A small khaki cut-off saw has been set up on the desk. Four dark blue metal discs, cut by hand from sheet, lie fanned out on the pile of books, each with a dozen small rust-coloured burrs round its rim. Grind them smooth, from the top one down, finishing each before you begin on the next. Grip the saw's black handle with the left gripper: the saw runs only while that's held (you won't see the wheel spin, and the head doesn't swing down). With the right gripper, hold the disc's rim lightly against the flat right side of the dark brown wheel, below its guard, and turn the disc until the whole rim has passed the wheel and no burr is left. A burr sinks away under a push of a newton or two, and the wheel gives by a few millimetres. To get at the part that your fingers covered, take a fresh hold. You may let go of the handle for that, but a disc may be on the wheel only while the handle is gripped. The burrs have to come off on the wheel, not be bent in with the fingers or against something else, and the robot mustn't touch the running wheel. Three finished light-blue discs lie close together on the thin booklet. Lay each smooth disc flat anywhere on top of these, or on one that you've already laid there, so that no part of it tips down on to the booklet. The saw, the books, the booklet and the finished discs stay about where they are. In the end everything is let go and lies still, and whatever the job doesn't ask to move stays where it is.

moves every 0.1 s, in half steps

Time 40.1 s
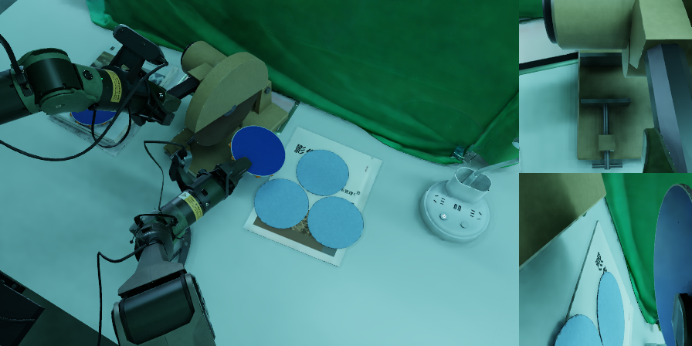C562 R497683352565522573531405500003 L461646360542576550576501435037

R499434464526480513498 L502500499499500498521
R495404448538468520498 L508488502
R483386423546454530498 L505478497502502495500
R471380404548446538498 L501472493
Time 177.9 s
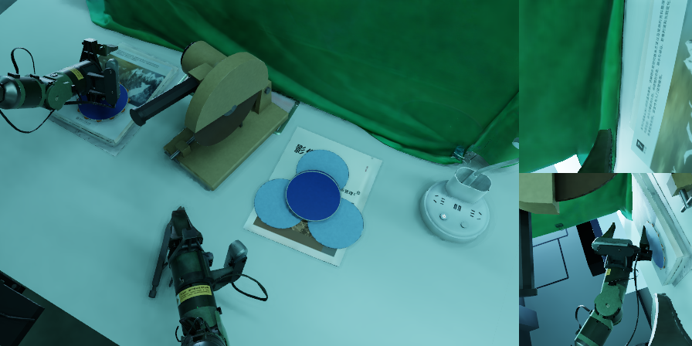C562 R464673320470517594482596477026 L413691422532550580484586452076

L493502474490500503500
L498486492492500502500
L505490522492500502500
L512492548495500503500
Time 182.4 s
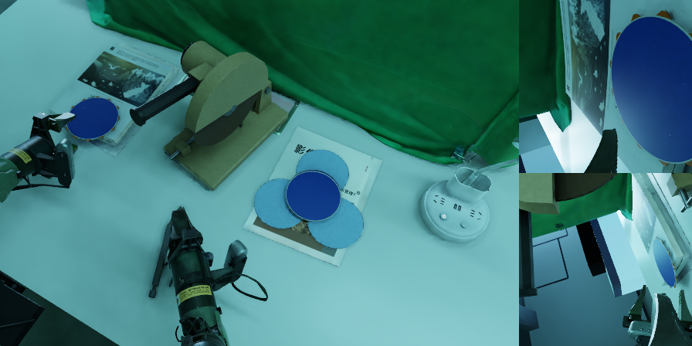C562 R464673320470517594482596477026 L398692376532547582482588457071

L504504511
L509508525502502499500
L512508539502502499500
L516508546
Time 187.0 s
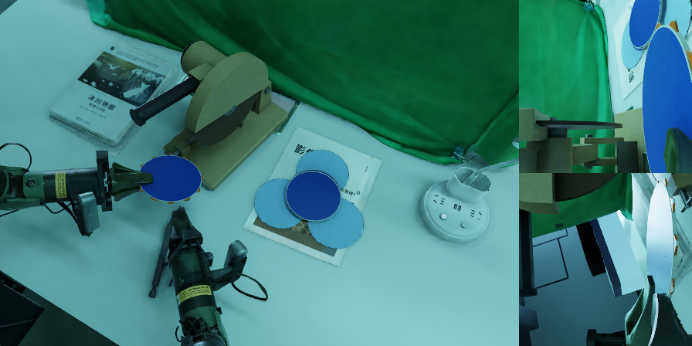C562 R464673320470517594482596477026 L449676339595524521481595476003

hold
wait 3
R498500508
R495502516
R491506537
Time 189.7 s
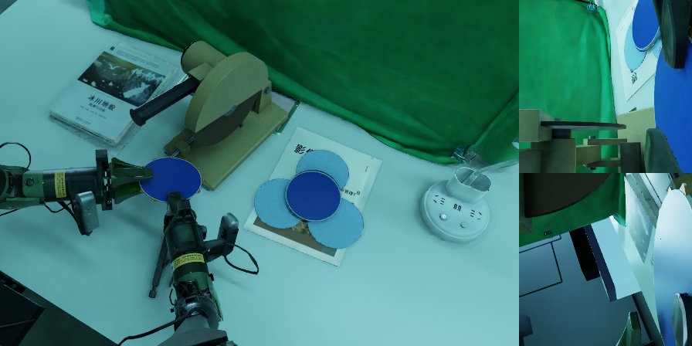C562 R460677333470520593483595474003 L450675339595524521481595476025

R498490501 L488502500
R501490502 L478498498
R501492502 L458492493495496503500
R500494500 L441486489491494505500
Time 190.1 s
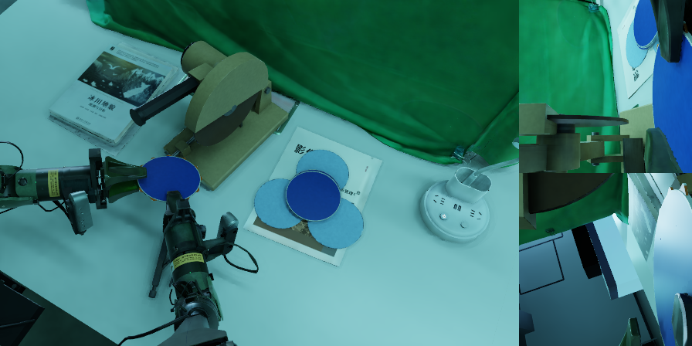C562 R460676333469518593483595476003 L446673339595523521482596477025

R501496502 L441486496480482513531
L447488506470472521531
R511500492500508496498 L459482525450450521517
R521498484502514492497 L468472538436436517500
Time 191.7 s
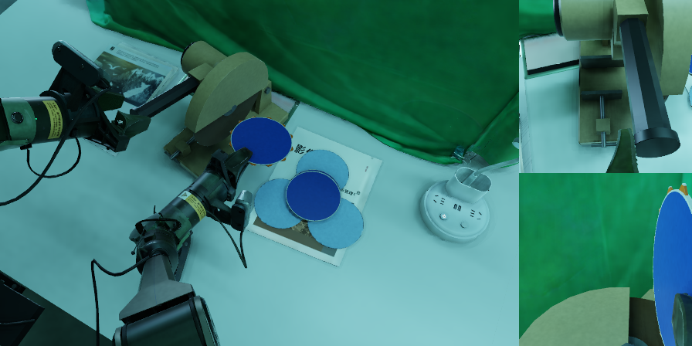C562 R497670353563515576492599487003 L453635347549566557575502434055

R506540553492530511498 L557550576475496521500
R490530533497514506498 L544556565481500515500
R486520521 L535554552487502509500
R490512510 L521542530492502507500
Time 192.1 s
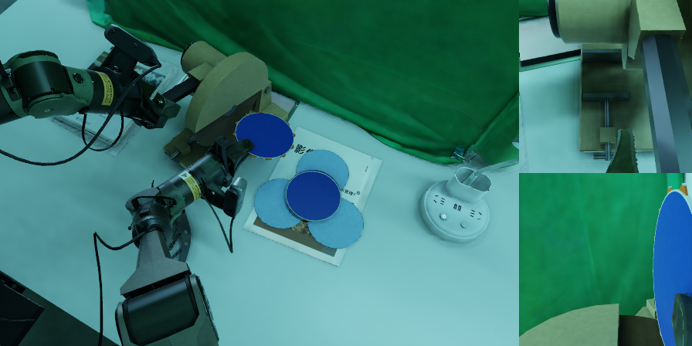C562 R497674359569519569487598487003 L460643358542575551576501435055

R491508505 L516526516
R494508501 L508512507
R496508500 L504502503
R496510500 L500500500500500500460
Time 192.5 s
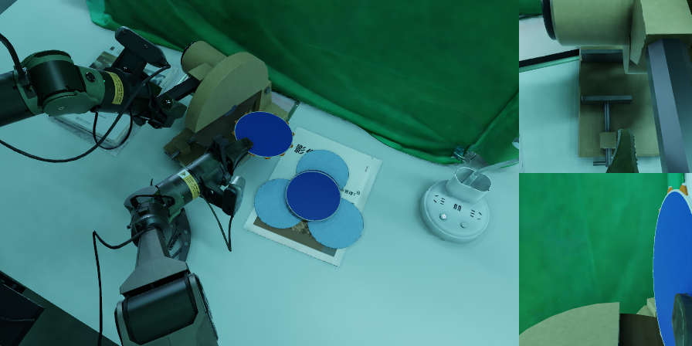C562 R497674359570518569487598487003 L462646360542576550576501435055

R496510500 L500500500500500500460
R496508500 L499500498500500500460
R496504500 L499500498500500500477
R498502501 L499500498500500500477
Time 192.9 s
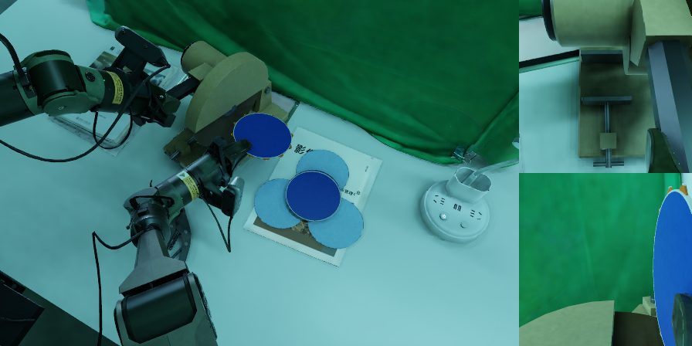C562 R496675359569519569487598486003 L462646360542575550576501435024

L499500498500500500477
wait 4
R493500504501498502498
R483500507504496503498
R476500511505498504498
R474502514503500505498
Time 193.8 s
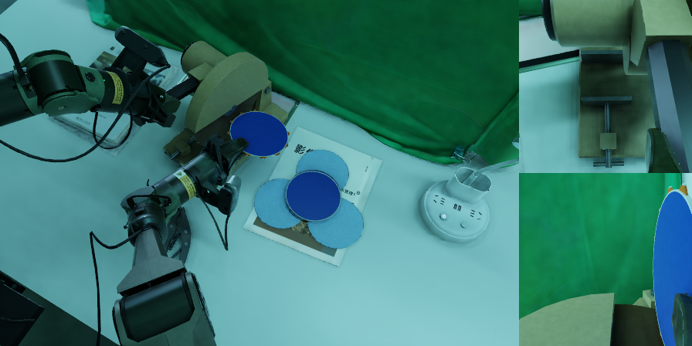C562 R494675360569519570487598487003 L462646360542575550576501435024

R482500512504496503498
R486498508503492501498
R490498507503478494498
R492498507504468486498
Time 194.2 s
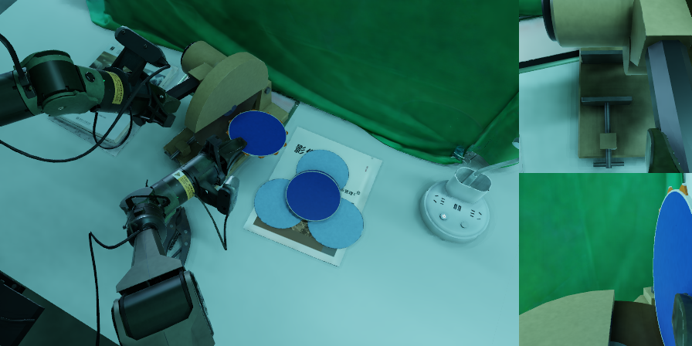C562 R494675360567516572489599488003 L462646360542575550576501435024

R497494506503452480498
R500490504503442476498
R504488503501436472498
R504486498500434470498
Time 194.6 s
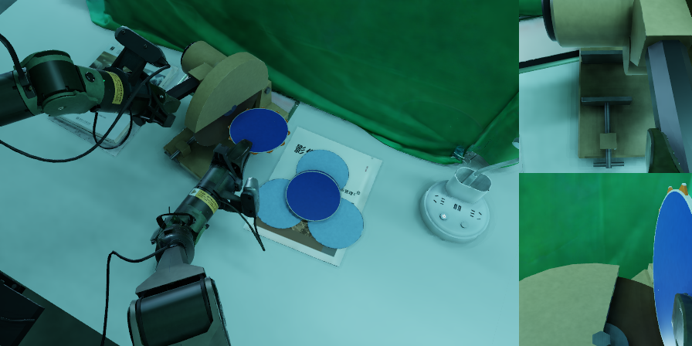C562 R496675360546507588508599487003 L462646360542575550576501435024

R501486497499436469498
R499486494499438469498
R498488492500440470498
R498490488500440470498
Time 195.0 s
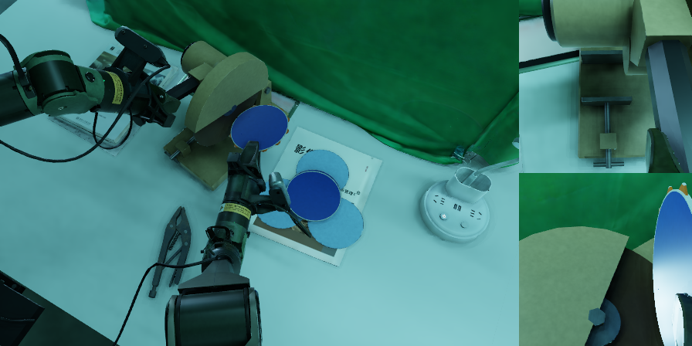C562 R498675359516504599529595492003 L462646360542575550576501435024

R495492487501442468498
R493494483502444467498
R493494483504446466498
R492496481505448463498
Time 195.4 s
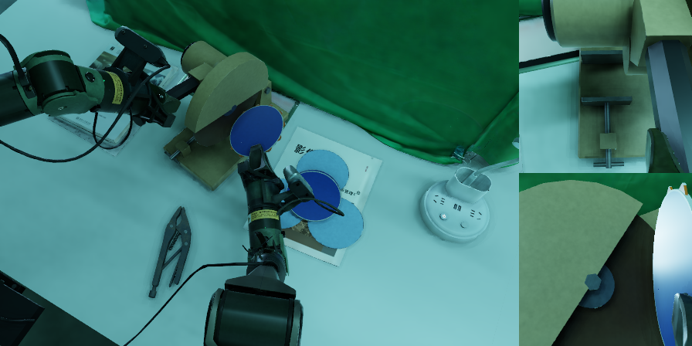C562 R499675357487504599547588503003 L462646360542575550576501435024

R489500483505450459498
R490502485507452455498
R489504488510454451498
R489506488512456448498
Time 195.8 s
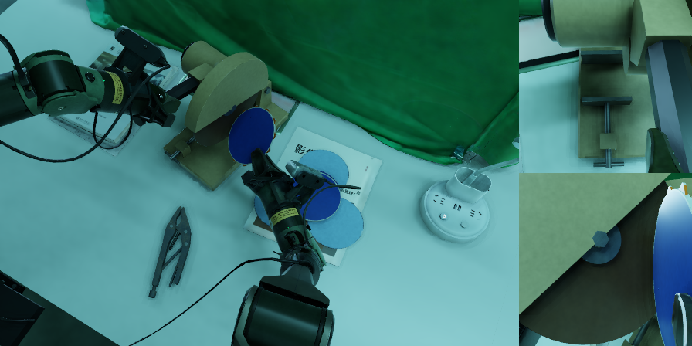C562 R499676355466506594562576518003 L462646360542575550576501435024

R486508487514460442498
R486510487516464441498
R487512489518470438498
R488514491520474437498
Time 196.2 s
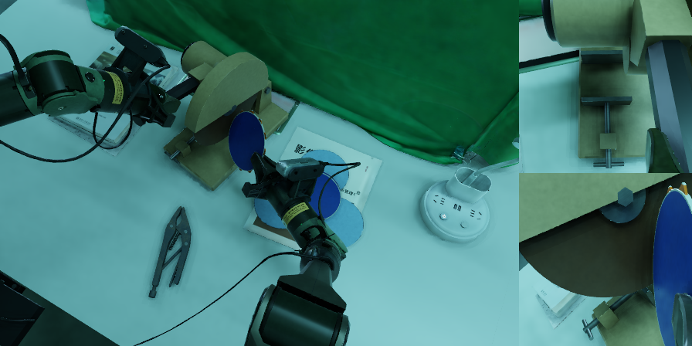C562 R498678353449513585579546541003 L462646360542575550576501435024

R489516492521480434498
R491516496521484434498
R492516498523492433498
R493510499524496432498
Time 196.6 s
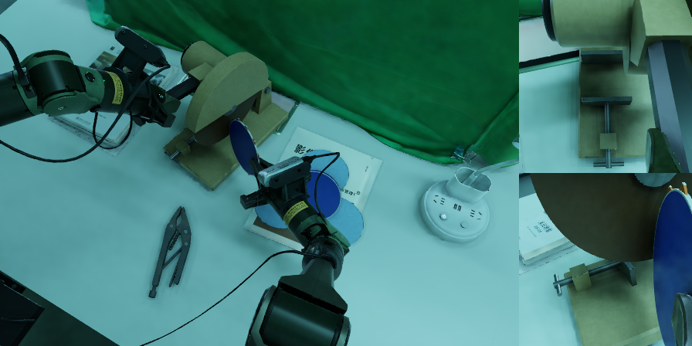C562 R498681352447521582585510552003 L462646360542575550576501435024

R493508499524502432498
R492510498523506433498
R493510499522510436498
R494510501520514437498
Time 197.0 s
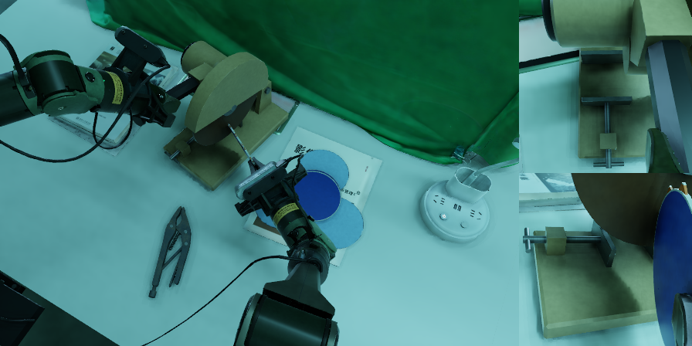C562 R498683352458528586582470549003 L462646360542575550576501435024

R495508503518516440498
R496508505514520442498
R497506504512522448498
R497506504509526450498
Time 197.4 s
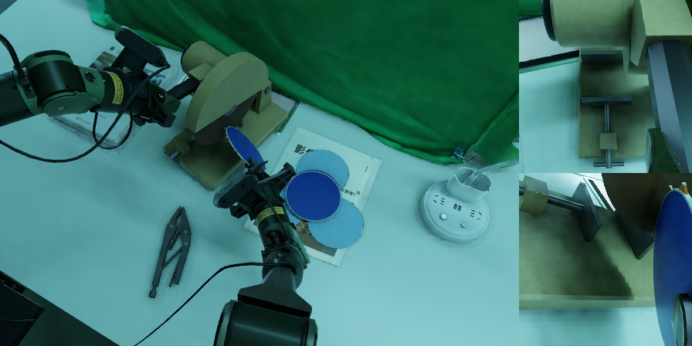C562 R498685353476530592571440538003 L462646360542575550576501435024

R496504502507530455498
R495504503505532459498
R494502501502534462498
R493502499501538465498
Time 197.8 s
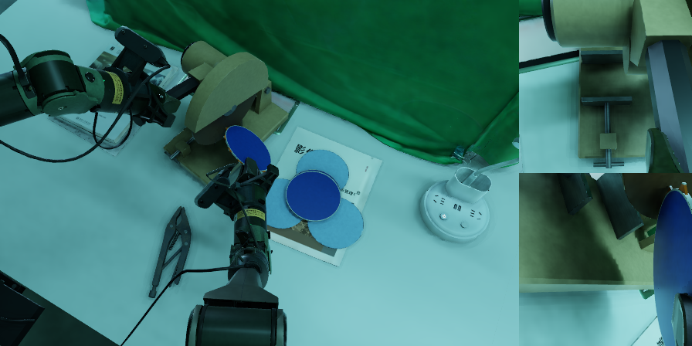C562 R497686354499530595558423525003 L462646360542575550576501435024

R490506499499540469498
R487510498497544470498
R485508501497548470498
R483506502497550470498
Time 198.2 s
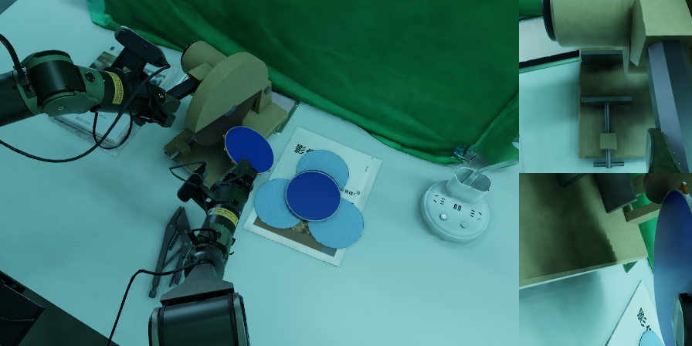C562 R495687354527529592547413514003 L462646360542575550576501435024

R484500504496552472498
R483496507496554475498
R484492509498548480498
R487488509499542485498
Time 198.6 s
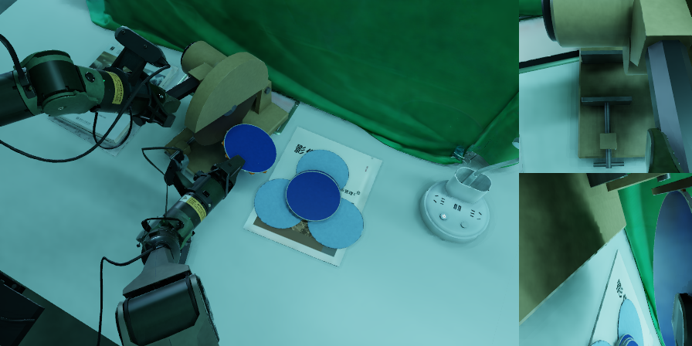C562 R493687355556524579535406503003 L462646360542575550576501435024

R490488507501528490498
R490488507502520495498
R492490507504506500498
R494490506504498503498
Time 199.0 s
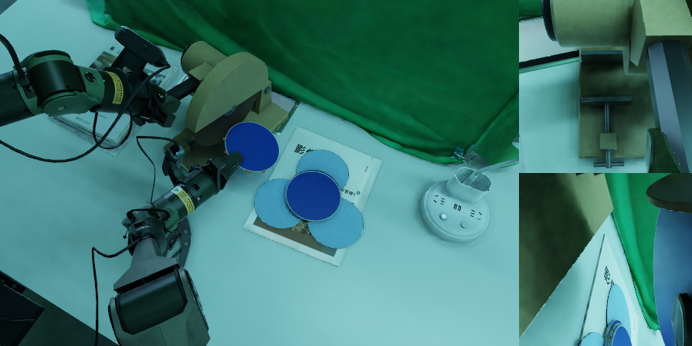C562 R493686356566521572531405500003 L462646360542575550576501435024

R501492497502496504498
R507492492
R515490485499498503498
R522490481499500503498
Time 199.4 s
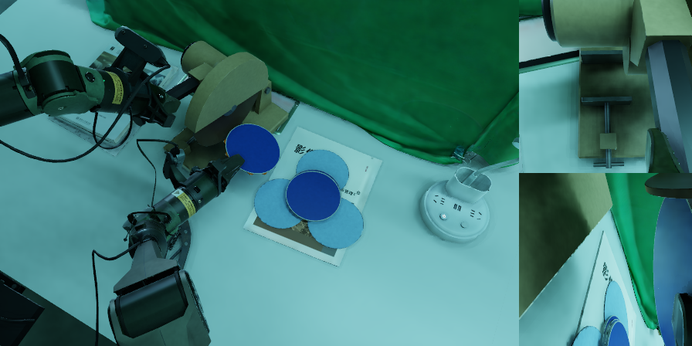C562 R494685354565521573530404502003 L462646360542575550576501435024

R518492488
R512494493
R506494499
R504494500
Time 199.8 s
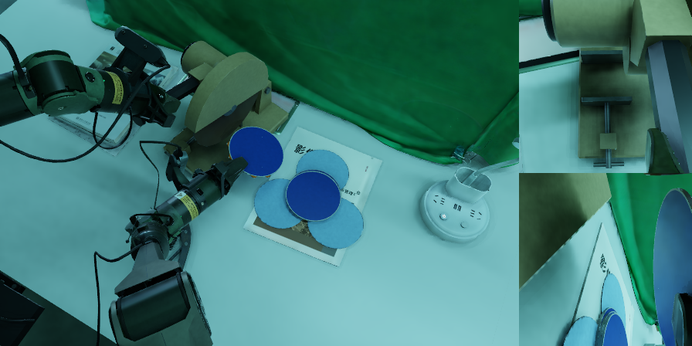C562 R495685353566522572529404502003 L462646360542575550576501435024

R504492500
R504492500
R503494501
hold
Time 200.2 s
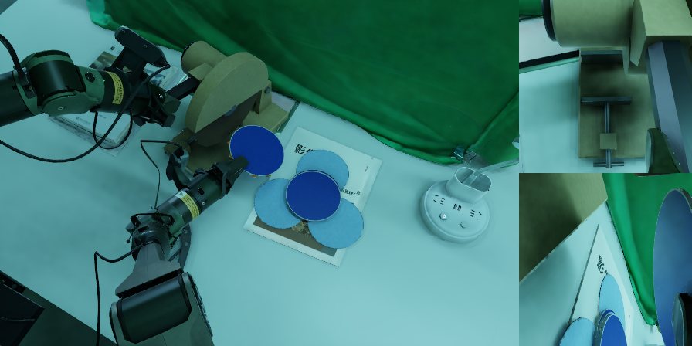C562 R496684353566522572531405501003 L462646360542575550576501435024

hold
hold
hold
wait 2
R502486492505496502498 L500500500500500500527
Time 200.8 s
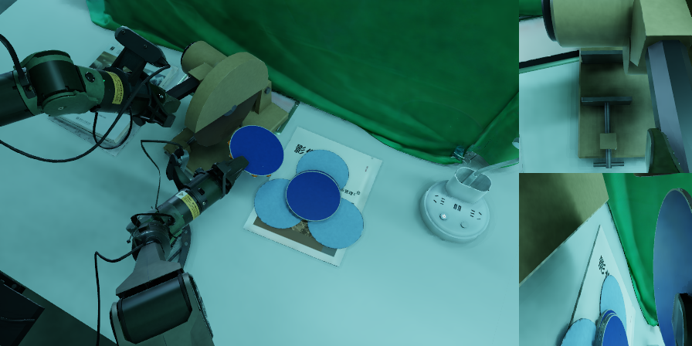C562 R496684353565522573531405501003 L462646360542575550576501435026

R503470485512492505498 L500500500500500500527
R501434461524480514498 L501500502500500500521
R496408443535468522498 L498498508
R485390417543456533497 L495488503
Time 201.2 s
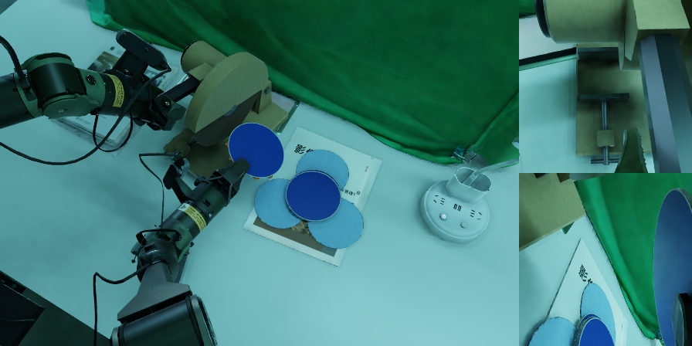C562 R496673346554517583540408493003 L462646359542576550575502434049

R473386401547448540498 L490480499
R458396382544442547498 L481458483499498498500
R451410372538438550498 L474440469498498496500
R448432371530440547498 L482422451489494483500
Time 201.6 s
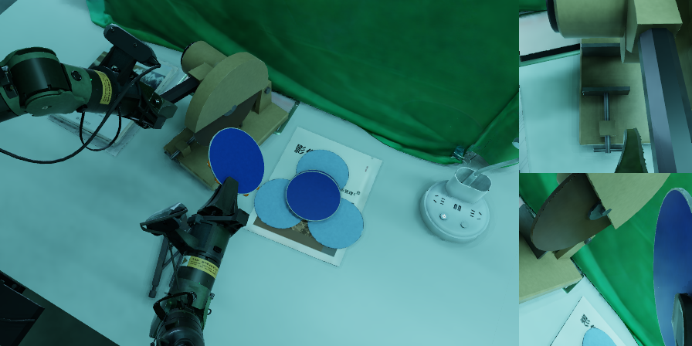C562 R490656326521506598565425490003 L459640356542576550576501435049

R448450376525444546498 L491414437480488472500
R457470405516458534498 L515424419459478458500
R470482432511470524498 L534438404443472449500
R484492466505484513498 L547470390424466453477
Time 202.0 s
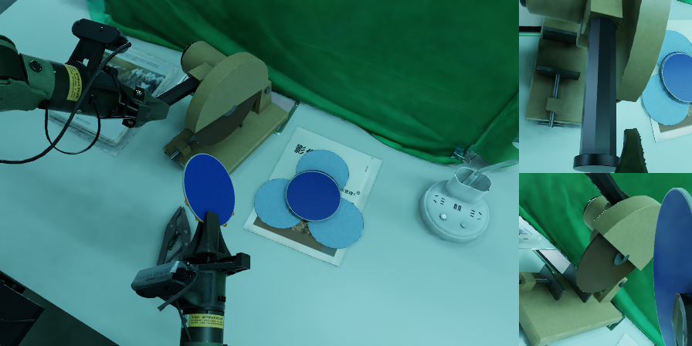C562 R483651311497498600579439501003 L461628342553575539580471447044

R493496488503494505498 L553492380413464461477
L549512380411464475488
L546528384413468486500
L544544410432476496500
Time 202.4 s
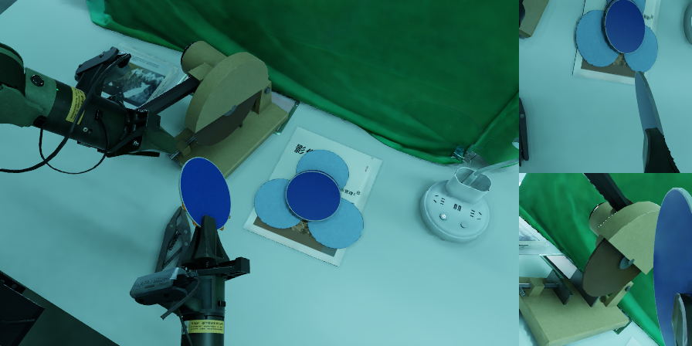C562 R482650310495498600580440502003 L467628326559579517581444481027

L546550434450482500500
L544554464473490501500
L547558486487494500500
L542544498
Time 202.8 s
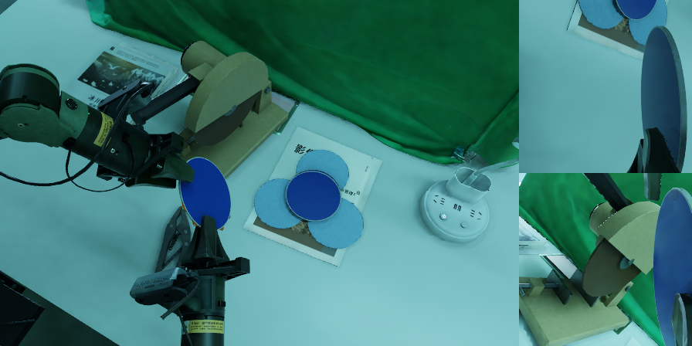C562 R482650310495498600580440502003 L473637318557582505582443499027

L534532500
L522518499
L516510500
L513506500498500496473
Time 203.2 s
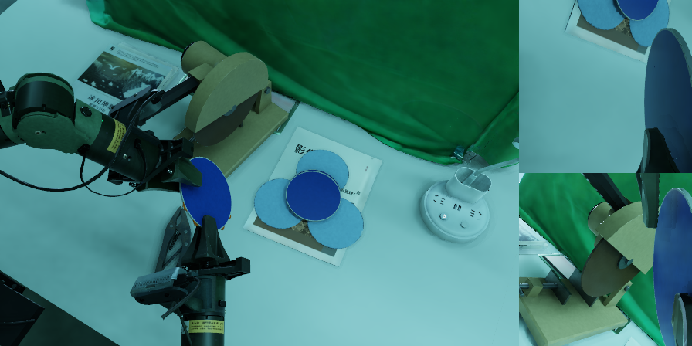C562 R483650310496497600580440502003 L475640318557582505582443499020

L512504500498500496473
L512506500499500498487
L512506500
L509506500
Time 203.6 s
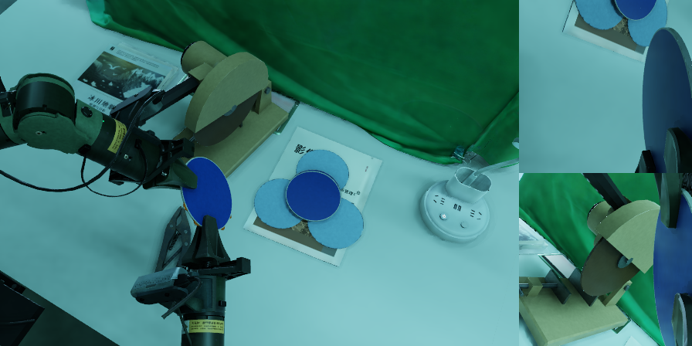C562 R483651310496497600580441501003 L476640318557582505582443499003

L509504500
R497498499500498500524 L507504501
R497496499500498500524 L506504499
R497498499500498500515
